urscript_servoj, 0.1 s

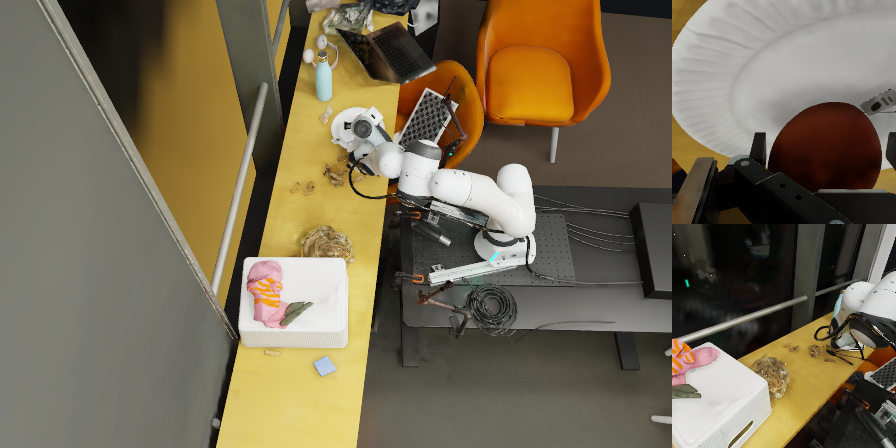R joints 2 70 -46 -98 33 172 43, 512 -538 18, 2 -61 -79, 100 4 0, 84. Camera 509 979 2082, 3 -45 -89, -100 -7 -1
servoj([0.0330, 1.2150, -0.7996, -1.7173, 0.5695, 2.9972, 0.7551])
rq_move(1)

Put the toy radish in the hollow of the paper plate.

servoj([0.1060, 1.1428, -0.8354, -1.8080, 0.5692, 2.9838, 0.7482])
